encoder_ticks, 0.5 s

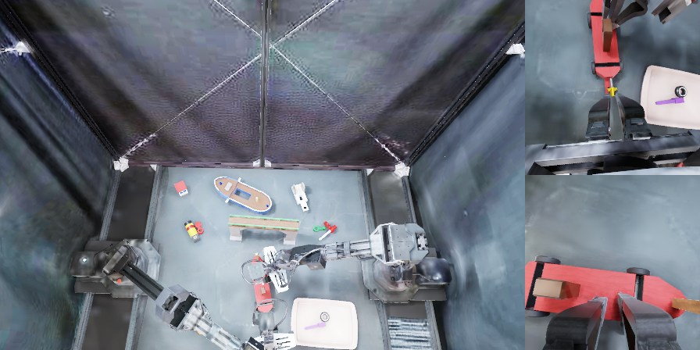R joints -2 13 26 24 23 -39, -27 -7 43, -16 47 -87, 95 32 0, 10. L joints -31 60 -55 30 103 -131, -182 -33 41, 59 0 -81, 16 -98 12, 9. Camera -222 6 1251, 44 0 -90, 2 -100 1
2025,2193,2343,2326,2314,1602,10,1700,2729,1419,2394,3225,560,9

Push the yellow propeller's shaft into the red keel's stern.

2021,2202,2337,2329,2312,1597,9,1694,2744,1414,2396,3226,559,0
